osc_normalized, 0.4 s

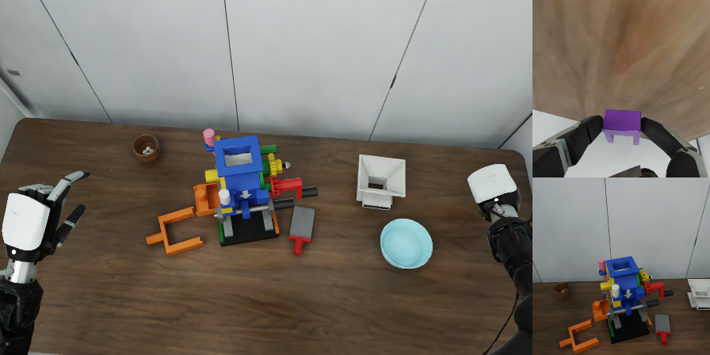R 545 -548 51, 12 -55 -83, 92 37 -11, 33, tips -5 129 181, -6 180 177, -16 123 108, -30 128 112, -51 130 118. L 406 320 247, 66 -46 -59, 54 -27 80, 69, tips 53 117 170, 49 205 163, 39 129 100, 54 131 101, 76 130 103. Camera 102 -56 1005, 44 4 -90, 8 -100 0

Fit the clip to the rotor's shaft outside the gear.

[-0.123, 0.372, 0.266, 0.298, 0.083, -0.128, 1.00, 0.000, 0.000, 0.000, 0.000, 0.000, 0.000, 0.000, 0.000, 0.000, 0.000, 0.000, 0.000, 0.000, 0.000, 0.000, 0.000, 0.000, 0.000, 0.000, 0.000, 0.000, -0.51, 0.000, 0.000, 0.000, 0.000, 0.000, 0.000, 0.000, 0.000, 0.000, 0.000, 0.000, 0.000, 0.000, 0.000, 0.000]
